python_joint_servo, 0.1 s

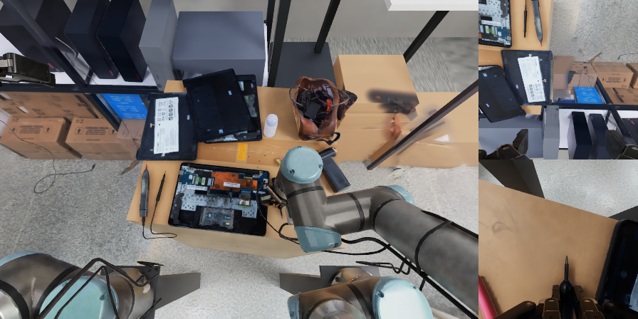R joints 101 -97 149 -142 -90 3, 256 -122 18, 0 0 -100, -14 99 0, 19. L joints 73 -127 112 -103 -81 -16, 375 372 420, 48 2 -88, -1 100 2, 88. Camera 76 0 759, 40 0 -92, 0 -100 0
right.servo_j([1.762, -1.699, 2.609, -2.483, -1.576, 0.046])
right.gripper.move(0.019)
left.servo_j([1.270, -2.211, 1.963, -1.802, -1.408, -0.272])
left.gripper.move(0.088)

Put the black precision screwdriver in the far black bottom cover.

right.servo_j([1.762, -1.718, 2.602, -2.456, -1.576, 0.046])
right.gripper.move(0.000)
